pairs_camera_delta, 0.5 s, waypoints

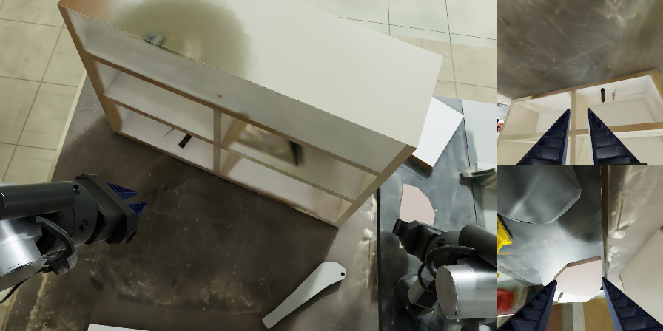R 321 121 811, 3 -6 100, -95 -32 1, 62. L -187 59 711, 29 1 96, -74 -64 23, 25. Camera 829, 8 -41 -91

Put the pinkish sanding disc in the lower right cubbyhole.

R: position x=-46 y=+54 z=-58 rotation rx=+12.2 ry=-11.9 rz=-27.3 grip=-41 | L: position x=+0 y=+0 z=+0 grip=+1
